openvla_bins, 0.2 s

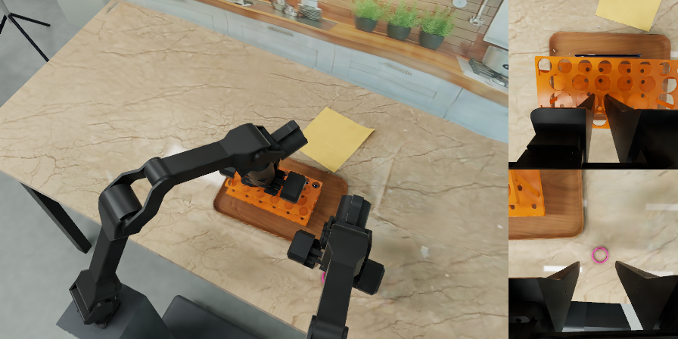R 164 208 993, 5 34 94, 91 38 -19, 54. L 24 35 1082, 10 30 95, 91 36 -21, 10. Camera 1036, 0 -52 -86

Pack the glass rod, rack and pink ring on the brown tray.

130 136 137 127 126 122 166 133 141 141 128 128 127 0
